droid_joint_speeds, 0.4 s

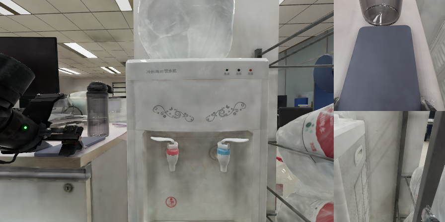R joints 4 2 0 1 4 0, 246 -298 155, 100 -2 -6, -2 -100 2, 88. L joints -12 104 26 52 -8 -4, 394 242 10, 86 -4 -51, -5 -100 0, 78. Camera 74 -10 108, 100 1 -3, 1 -100 -1

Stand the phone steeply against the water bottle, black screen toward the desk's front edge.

[0.00, 0.00, 0.00, 0.00, 0.00, 0.00, 0.00, -0.03, -0.22, -0.31, 0.09, -0.03, -0.01, 0.58]
